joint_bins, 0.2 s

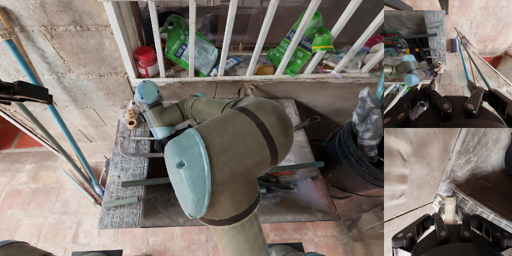R joints 118 -46 89 -165 -85 -86, 635 218 32, 42 32 -85, -78 -36 -51, 48. L joints 72 -126 113 -104 -83 -15, 376 352 414, 47 -1 -88, 1 100 -1, 88. Camera 80 -1 757, 53 -3 -85, -3 -100 1

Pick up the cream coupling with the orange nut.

128 128 128 128 128 128 24 128 128 128 128 128 128 255
